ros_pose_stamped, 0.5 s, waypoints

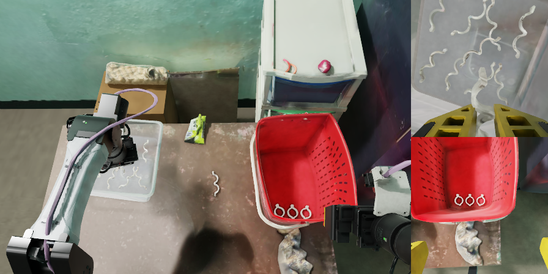R 278 -299 312, 49 -2 -87, -1 -100 1, 94. L 471 211 122, 18 7 -98, 24 -97 -2, 14. Camera 153 -1 864, 46 -2 -89, -1 -100 1
right_pose: {position: {x: 0.2779, y: -0.2989, z: 0.3125}, orientation: {x: 0.968, y: -0.005, z: 0.252, w: 0.008}}
right_gripper: {position: 0.0944}
left_pose: {position: {x: 0.4714, y: 0.2114, z: 0.1221}, orientation: {x: -0.988, y: -0.118, z: -0.095, w: 0.023}}
left_gripper: {position: 0.0138}

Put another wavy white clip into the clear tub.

right_pose: {position: {x: 0.2778, y: -0.2988, z: 0.3126}, orientation: {x: 0.968, y: -0.005, z: 0.252, w: 0.008}}
left_pose: {position: {x: 0.4965, y: 0.2223, z: 0.0427}, orientation: {x: -0.989, y: -0.093, z: -0.114, w: 0.012}}
left_gripper: {position: 0.0083}
